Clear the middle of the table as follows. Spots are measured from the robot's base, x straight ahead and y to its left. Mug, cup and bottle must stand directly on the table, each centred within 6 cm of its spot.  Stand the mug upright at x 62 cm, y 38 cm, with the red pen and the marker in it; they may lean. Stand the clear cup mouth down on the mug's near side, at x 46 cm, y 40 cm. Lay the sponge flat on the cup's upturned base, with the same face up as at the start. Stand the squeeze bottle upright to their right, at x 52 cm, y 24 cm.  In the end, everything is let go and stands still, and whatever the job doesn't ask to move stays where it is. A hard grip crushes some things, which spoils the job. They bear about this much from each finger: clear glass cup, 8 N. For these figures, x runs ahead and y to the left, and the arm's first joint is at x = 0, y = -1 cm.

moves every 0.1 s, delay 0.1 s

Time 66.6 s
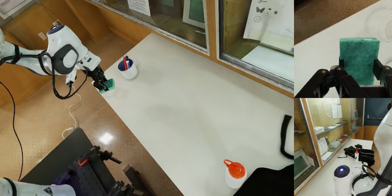C551 R389644387500600500477500597050e368499304

R456502560499485501490
R472509543499491501490e497523525
R484514529499494501490
R495514516499497500490
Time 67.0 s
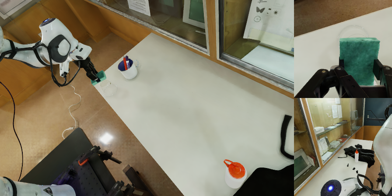C551 R376643402500600500463500593050e364504310

R499511509
R499507506
R498503505
R498502505
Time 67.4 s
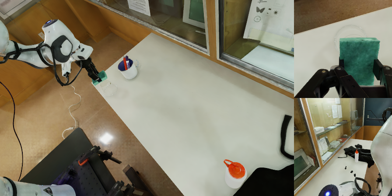C551 R376646404501600500461501592050e364507313

R498502504
R498502502
R499502501
hold
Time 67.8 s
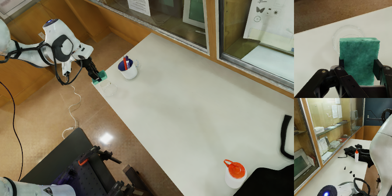C551 R375646405500600500461501592050e365508313

hold
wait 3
R500503499
R500507499
R501515499
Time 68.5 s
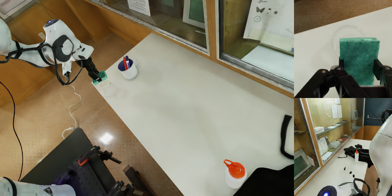C551 R375647405500600499461501592050e365508314

R501522499
R501523501
R501521504
R501517506503500500490
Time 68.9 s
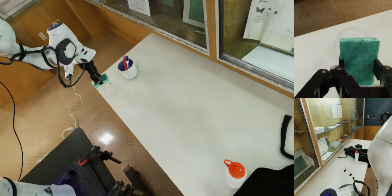C551 R375652403500600497461503592050e365510316

R501513506503500500490
R501509506503500500490
R501507506503500500490
R500505506504500500490
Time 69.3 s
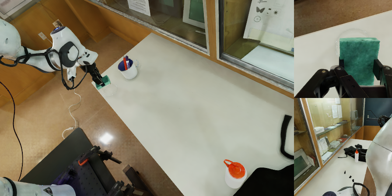C551 R376655403500600497461503592050e365512318

R500503506504500500490
R500502505503500500490
R500502504
R500501504503500500530
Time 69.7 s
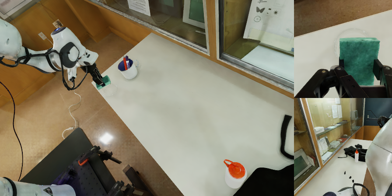C551 R376656404500600497461503592050e365513318

R500501503502500500530
R500501501502500501530
R500500499501500501524
R500500498500500501516
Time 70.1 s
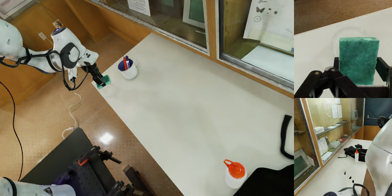C551 R376656405500600500461501592068e365513318

R499500498500500501507
R499499498
R498499498
R499499498
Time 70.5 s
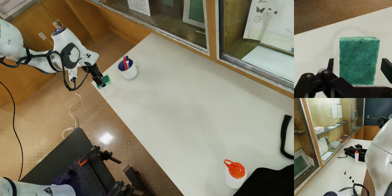C551 R376657405500600500462500592080e366513318

hold
hold
R500498500
R500498500
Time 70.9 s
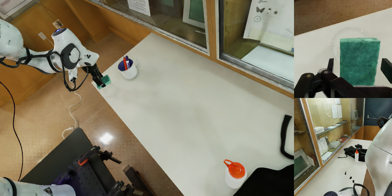C551 R376657405500600500462500592080e366513318

R500498500
R500498500
R500491500
R500483499
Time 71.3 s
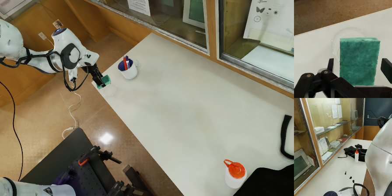C551 R376656405499600500461500592080e366513318

R507466492
R513451484498499499500
R533454464495494498508
R550463448493490497508
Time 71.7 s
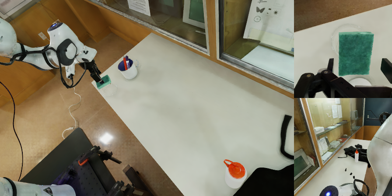C551 R378648405499600502461498592081e366509314

R564478434489482494507
R571489427485476493500
R571494426482471493500
R569495429481469493500
